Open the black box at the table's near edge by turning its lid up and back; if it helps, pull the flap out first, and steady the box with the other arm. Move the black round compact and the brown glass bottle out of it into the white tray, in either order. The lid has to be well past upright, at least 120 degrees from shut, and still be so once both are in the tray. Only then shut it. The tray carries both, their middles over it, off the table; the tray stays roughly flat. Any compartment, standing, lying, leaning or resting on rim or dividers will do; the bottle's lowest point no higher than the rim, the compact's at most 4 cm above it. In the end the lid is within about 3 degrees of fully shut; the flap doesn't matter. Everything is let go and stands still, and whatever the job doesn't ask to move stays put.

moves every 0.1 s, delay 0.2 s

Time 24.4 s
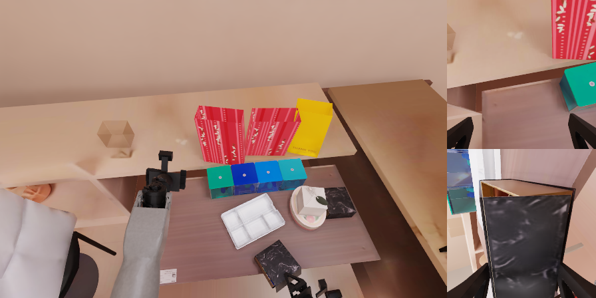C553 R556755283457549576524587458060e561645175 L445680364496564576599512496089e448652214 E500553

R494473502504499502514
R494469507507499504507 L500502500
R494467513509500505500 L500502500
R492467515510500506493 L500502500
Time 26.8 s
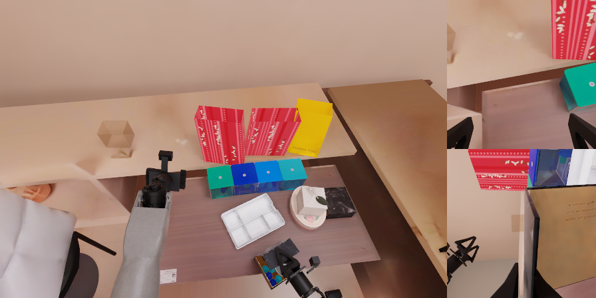C553 R543722302451510587504600491007e564645174 L445679364496564576599512496089e448652214 E500553

Re505502500 L500502500
Re505502500 L500502500
L500502500
R501501500500500500506 L500502500
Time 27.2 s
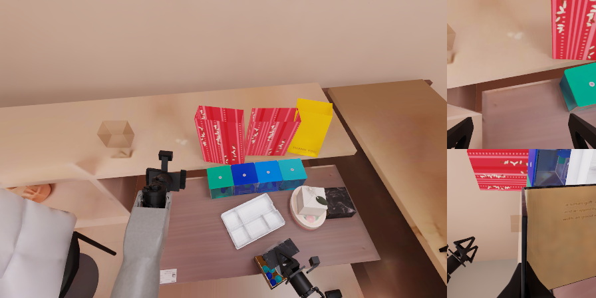C553 R543722302451510587504599491002e565645174 L445679364496564576599512496089e448652214 E500553

L500502500
hold
L500502500
L500502500
L500502500
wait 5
L500502500
hold
R498503504498500499500
R496504507496500497500
R494502511493500495500
R492502513491501494500
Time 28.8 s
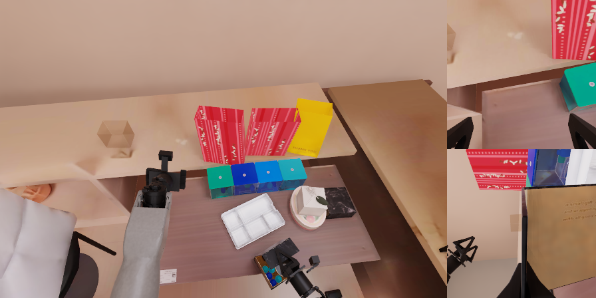C553 R543722303451511586505599490002e565645174 L445679364496564576599512496089e448652214 E500553

R492502515488501493500
R491502517487501492500e494502502 L500502500
R490504516486501492500e496504505
R489504517487500492500
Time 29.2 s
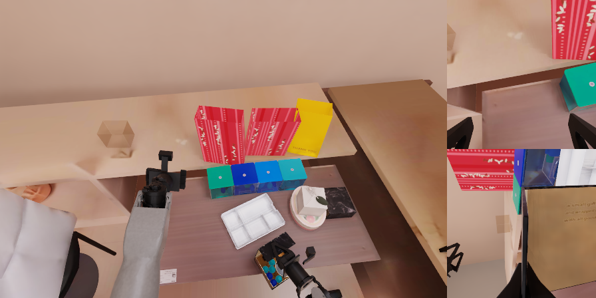C553 R540721309452527584513596476002e563645174 L445679364496564576599512496089e448652214 E500553

R490506517487499492500 L500502500
R489507518487500491500
R488509518487500491500
R489510517486500491500e498508521
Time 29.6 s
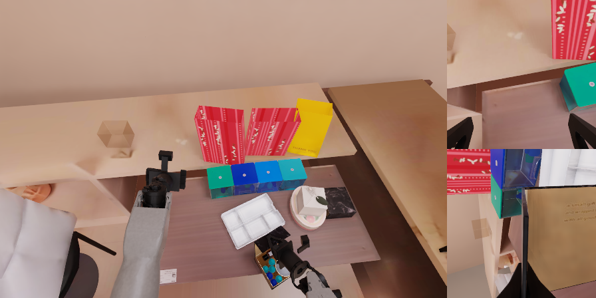C553 R536722315456547577522588459002e560646178 L445679364496564576599512496089e448652214 E500553

R489511517486500492500e503509524 L500502500
R490512516487499492500 L500502500
R492512518487500492500 L500502500
R492514517486500491500
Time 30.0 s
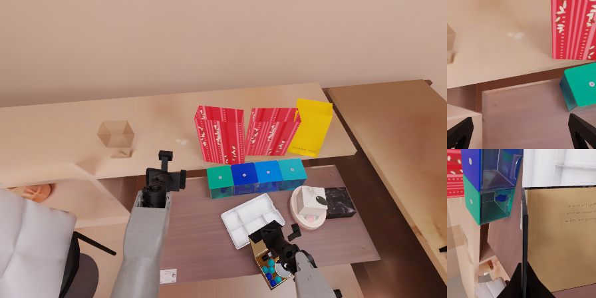C553 R532724322462565566531576443002e557648186 L445679364496564576599512496089e448652214 E500553

R491515517486500491500e499508534
R490516516487500491500e504508535
R492517516487499492500
R496517517487500492500
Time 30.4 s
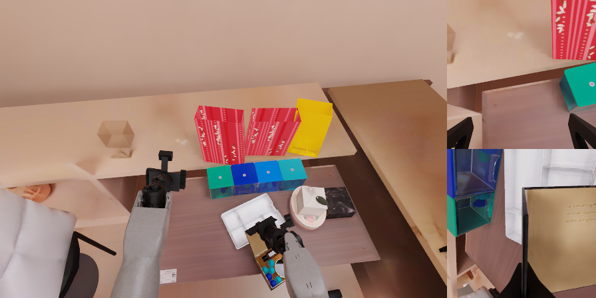C553 R528729327470580552539560429002e554650197 L445679364496564576599512496089e448652214 E500553

R496518516487500491500
R494517514488500492500e498502538
R495512510492500494500e505503528
R496510509494500496500
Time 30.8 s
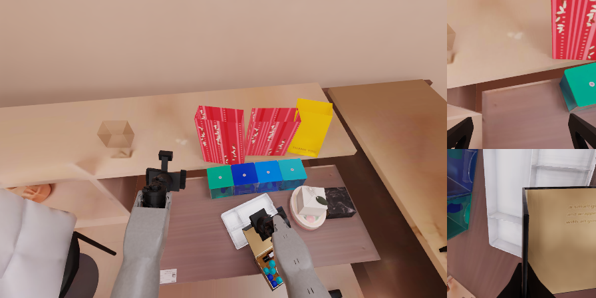C553 R525736333481592533545539419002e553651212 L445679364496564576599512496089e448652214 E500553

R500511507494500496500 L500502500
R499511505494500496500 L500502500
R498509505495500496500e504501519
R498508504496500497500e507501516
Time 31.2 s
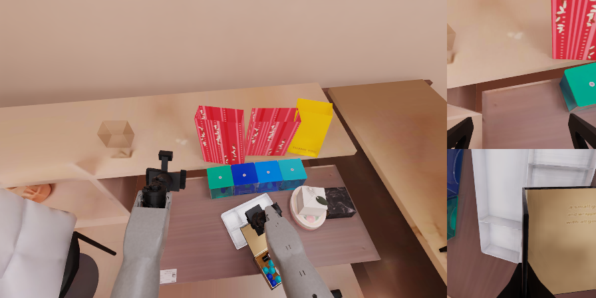C553 R524738335484595527546531417002e553651220 L445679364496564576599512496089e448652214 E500553

R497508504496500497500
R501509504495500497500
R499508504495500497500
R499506502497500498528
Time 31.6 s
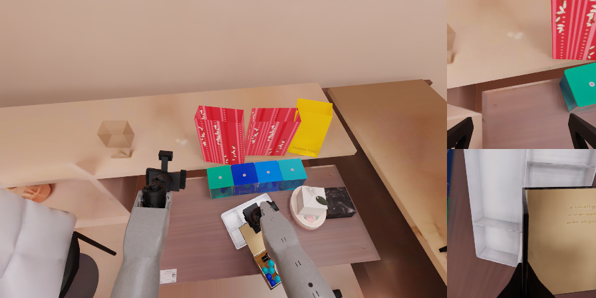C553 R523741336487597521547525415002e554651225 L445679364496564576599512496089e448652214 E500553

R499504501499500499528e504502505
R499503499500500499520e505502502 L500502499
R500503499
R503504500 L500502500
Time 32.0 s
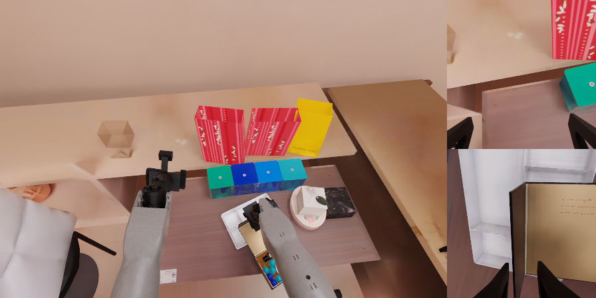C553 R523741337489598518547521415027e553650229 L445679364496564576599512496089e448652214 E500553

R503504500 L500503500
R501503500 L500502500
R500502500
R500502500
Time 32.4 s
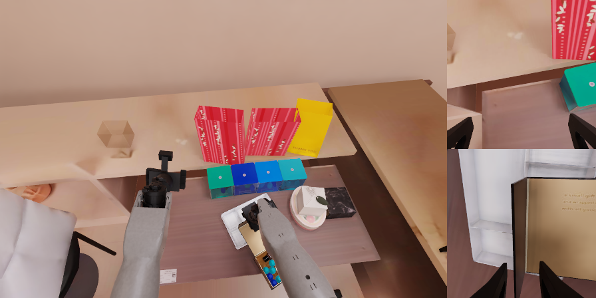C553 R522742337489598518548521415029e554650228 L445679364496564576599512496089e448652214 E500553

R500502500 L500502500
R500502500 L500502500
R500502500 L500502500
R500502500 L500502500
R500502500 L500502500
R500502500 L500502500
R500502500 L500502500
R500502500 L500502500
R500502500 L500502500
R500502500 L500502500
L500502500
R500491500506500504506 L500502500
R501479500512500507506 L500502500
R512485485509500505500 L500502500
R524501468
R522508471
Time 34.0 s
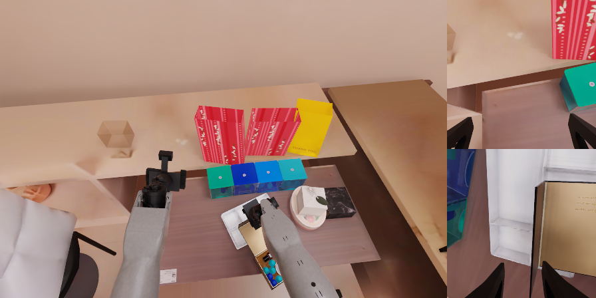C553 R523735339485595528546532417034e556651224 L445679364496564576599512496089e448652214 E500553

R522508473e521503477 L499502500
R522505475e521502477
R524503476499499500500 L500502500
R526509469 L500502500
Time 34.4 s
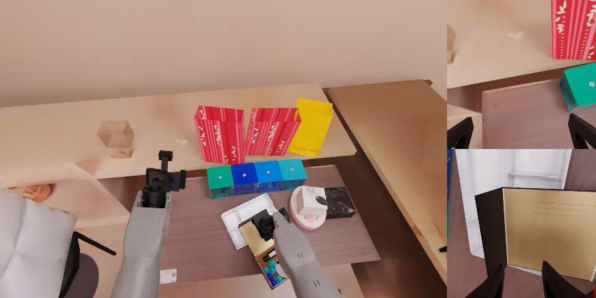C553 R531736329485595528546532417035e563652213 L445679364496564576599512496089e448652214 E500553

R526509468 L500502500
R524507470498500500500
R524511471
R521514474498500499500 L500502500
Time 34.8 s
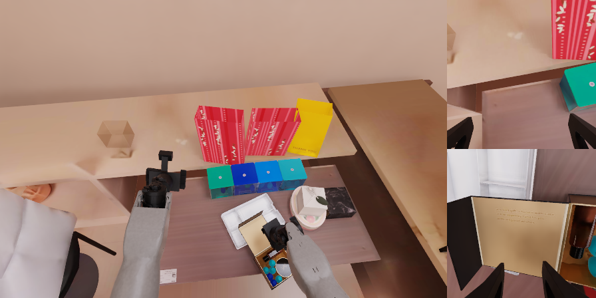C553 R541738319485595526547530417035e570652204 L445679364496564576599512496089e448652214 E500553

R515511481e504500486
R509516486498500500500
R504518492498500500500
R503519493
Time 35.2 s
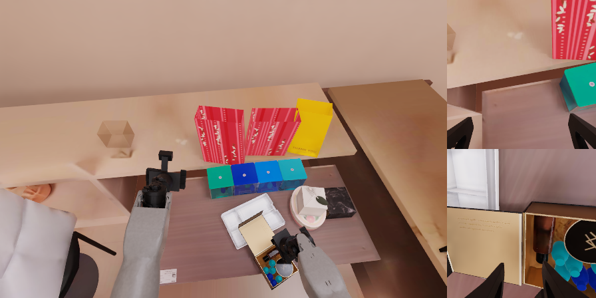C553 R550742310487596524547527416035e574651198 L445679364496564576599512496089e448652214 E500553

R500516496499499499500 L500502500
R498513498
R497511500499500500500
R498509501
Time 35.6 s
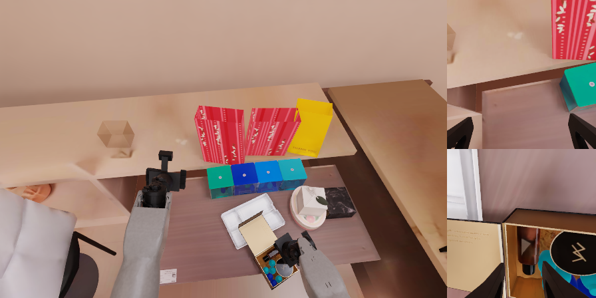C553 R552748308488597522547525415035e574651198 L445679364496564576599512496089e448652214 E500553

R499509501
R497509500499500500500
R498510499 L500502500
R496507500
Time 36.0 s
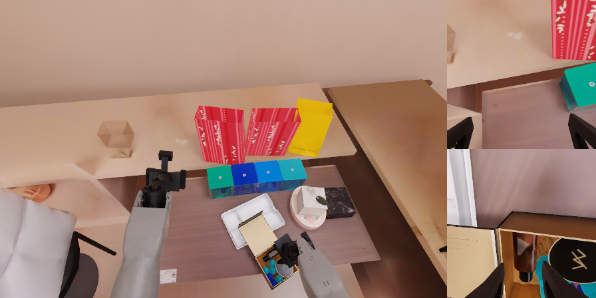C553 R552751308489597521547524415035e574651200 L445679364496564576599512496089e448652214 E500553

R496504500e493502500 L500502500
R496502501e493502499 L500502500
R494502500
R496502499
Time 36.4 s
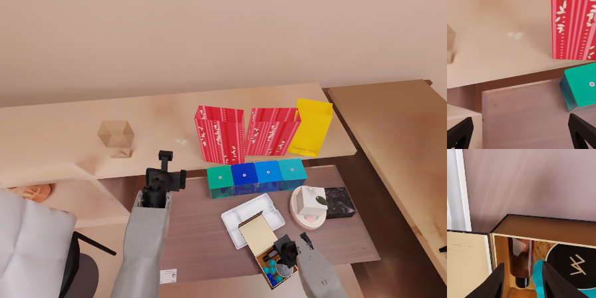C553 R552753307489597520548522415035e573651201 L445679364496564576599512496089e448652214 E500553

R498502499
R499502499
R499502500
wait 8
R500508501
R500515502
R500519501500499500500
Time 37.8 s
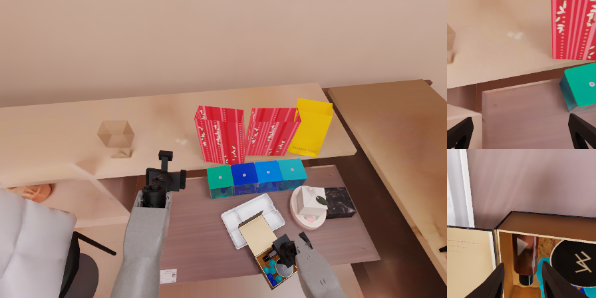C553 R551753308488597520547523415035e572651201 L445679364496564576599512496089e448652214 E500553

R499516505
R499509504
R498508503
R498509503 L500502499
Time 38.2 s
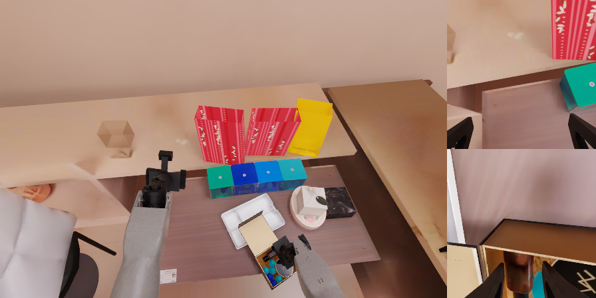C553 R552759308488597520547523415035e571652204 L445679364496564576599512496089e448652214 E500553

R498509502
R499508502 L500502499
R499509501 L500503499
R500507501 L500503499
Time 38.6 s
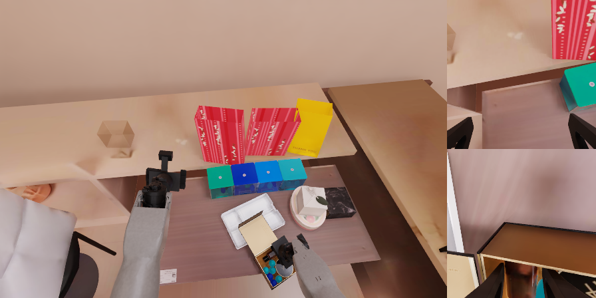C553 R551762308488597520548524415035e571652206 L445679364496564576599512496089e448652214 E500553

R499507502 L500502500
R499508502e493502505 L500502500
R499507501e493502504 L500502500
R498504500499500500494 L500503500
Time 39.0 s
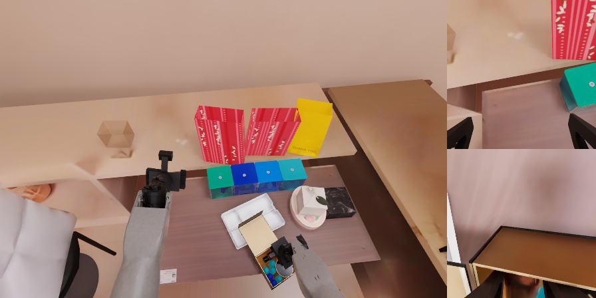C553 R551764309488597521548524416035e570652207 L445679364496564576599512496089e448652214 E500553

R500502500499500499494 L500502500
R501502501500500499488
R500502501500500500494
R501502501500500500494
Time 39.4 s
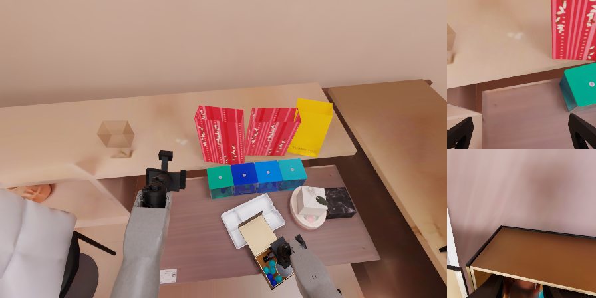C553 R550765309488597520548524415033e569652208 L445679364496564576599512496089e448652214 E500553

R501502500500500499494
R500502500500500500504 L500502500
R501502501 L500502500
hold
hold
L500502500
L500502500
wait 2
L500502500
hold
L500502500
L500502500
R501493498 L500502500
R501485497 L500502500
R501472497
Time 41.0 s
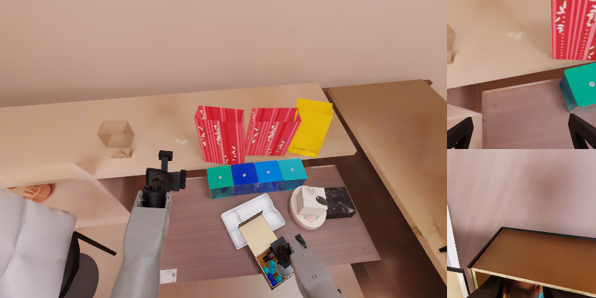C553 R550765309488597520548523415033e569652208 L445679364496564576599512496089e448652214 E500553

R501466495
R504461504502500501500 L500502500
R506461512503500501500 L500502500
R506462527505499502500e496502501 L500502500
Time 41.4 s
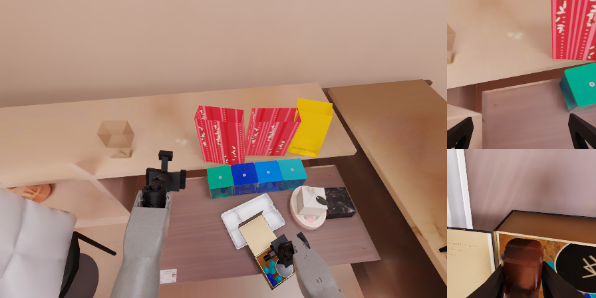C553 R550754308487597520548523415033e569652202 L445679364496564576599512496089e448652214 E500553

R506461539507499503500e494503511 L500502500
R503471542505500503500
R495478543505500503500
R492485538504500503500
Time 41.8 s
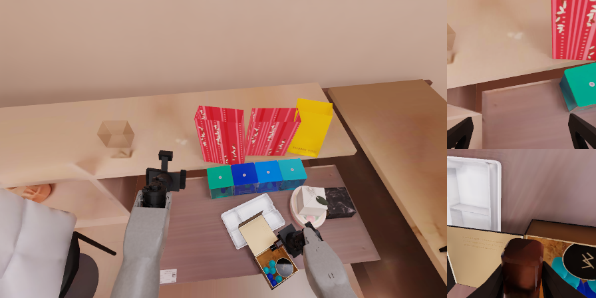C553 R556741317486596524548528417033e570651202 L445679364496564576599512496089e448652214 E500553

R494492537503500502500
R494497537503499502500 L500502500
R493498540503499502500 L500502500
R493496542503499502500 L500502500
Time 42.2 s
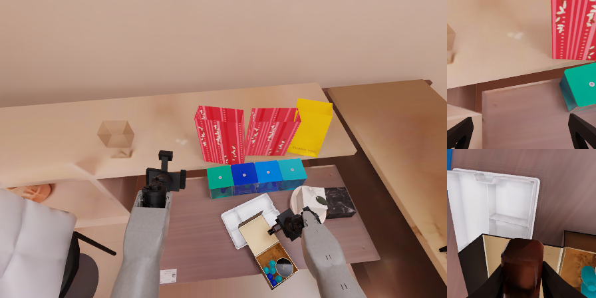C553 R554736331484595528547532418033e569652212 L445679364496564576599512496089e448652214 E500553

R491496543503499502500
R490497542503500502500e489498537 L500502499
R491497542503500501500e490496537
R489498541503499502500 L500502500
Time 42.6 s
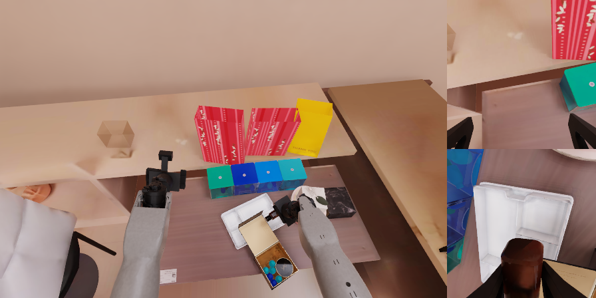C553 R553736345482594530547535419033e568651226 L445679364496564576599512496089e448652214 E500553

R492497542503499502500
R492502541503499501500
R492508540504500501500 L500502500
R488519522 L500502500
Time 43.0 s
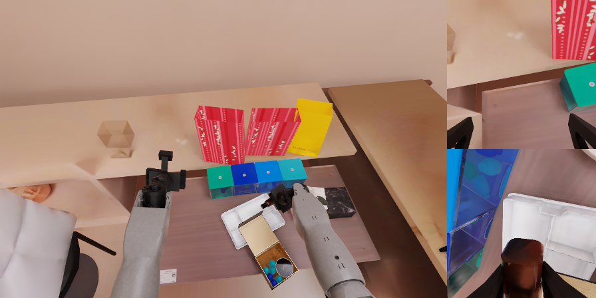C553 R550736360480592533547539421033e565649240 L445679364496564576599512496089e448652214 E500553

R489525507 L500502500
R492526497 L500502500
R494524493 L500502500
R495518496
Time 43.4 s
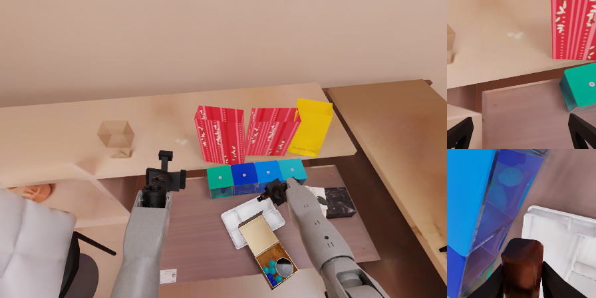C553 R547743367479591536546542422033e564645251 L445679364496564576599512496089e448652214 E500553

R495511502 L500502500
R495507504 L500502500
R495505504 L500502500
R495506502 L500502500
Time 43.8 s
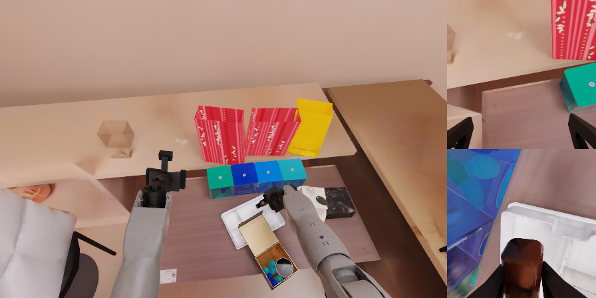C553 R546751364479592534547540421033e563644253 L445679364496564576599512496089e448652214 E500553

R496507501
R496507501 L500502500
R496506501 L500502500
R496503502 L500502500
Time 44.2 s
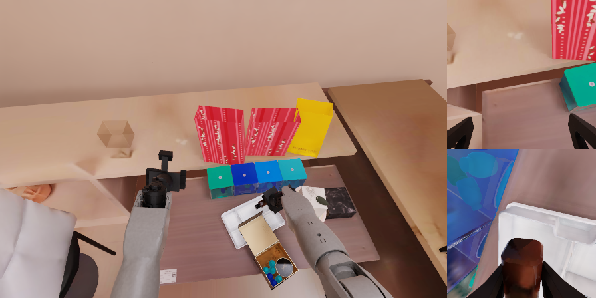C553 R545753364479591535547541421033e562643255 L445679364496564576599512496089e448652214 E500553

R496500503
R497499504e504501502 L500502500
R498498504e504501502 L500502500
R500498504
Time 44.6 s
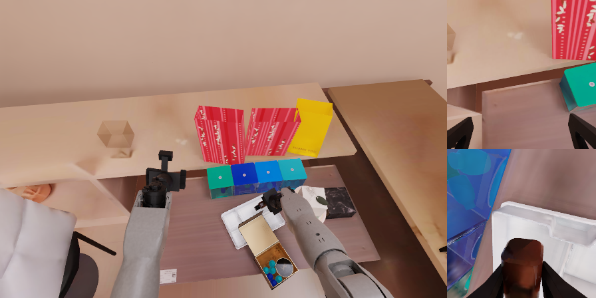C553 R545755363479592534547540421033e562643256 L445679364496564576599512496089e448652214 E500553

R501499504
R500500502
hold
L501502500
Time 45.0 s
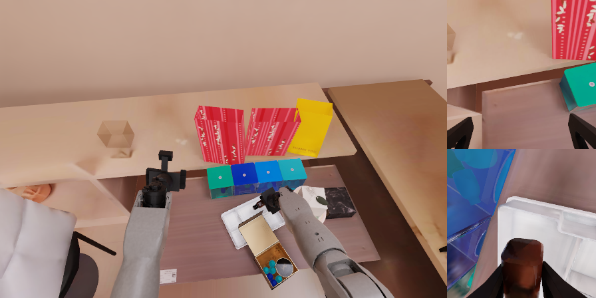C553 R543754364478591535547541422033e562643256 L445679364496564576599512496089e448652214 E500553

L500502500
L500502500
R499502500
hold
L500502500
L500502500
hold
R497510502
R496517503
R497516503 L500502500
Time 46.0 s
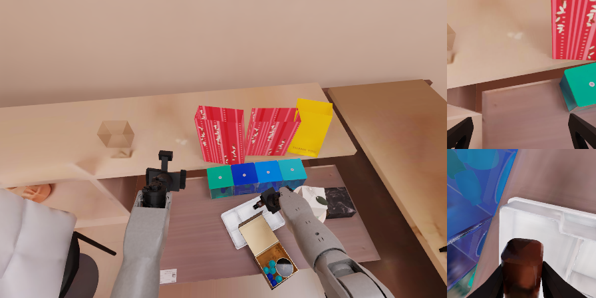C553 R543755364478591536547542422033e562642257 L445679364496564576599512496089e448652214 E500553

R495512503500499501500
R492510503
R495510501
R497509501
